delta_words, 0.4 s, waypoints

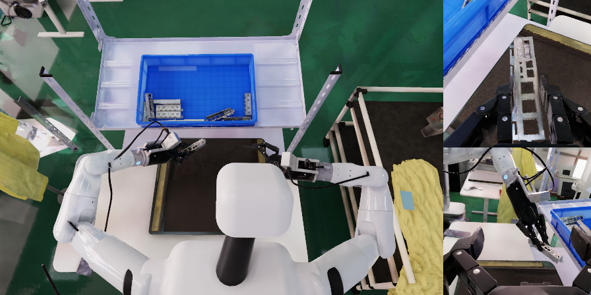R 68 866 346, -98 9 16, 15 -16 98, 94. L -130 1070 486, 65 63 43, 52 5 -85, 27. Camera 1414, 0 91 42, 100 0 0

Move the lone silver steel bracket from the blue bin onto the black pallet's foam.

L right 15 down 159 near 8 tipnear 3 ccw 6 tipleft 1 close 27
